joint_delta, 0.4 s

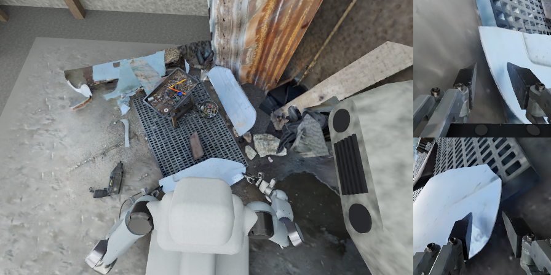R joints -78 53 16 54 53 -4 -55, 302 -293 7, 57 67 -47, 25 -68 -69, 37. L joints 107 -55 -24 -73 -69 -2 39, 168 313 10, 69 -45 -56, 10 -71 70, 35. Camera 22 -4 1501, 34 0 -94, 5 -100 2

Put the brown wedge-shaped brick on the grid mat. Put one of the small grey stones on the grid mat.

R475467520516520491482501 L586543448410465517484501
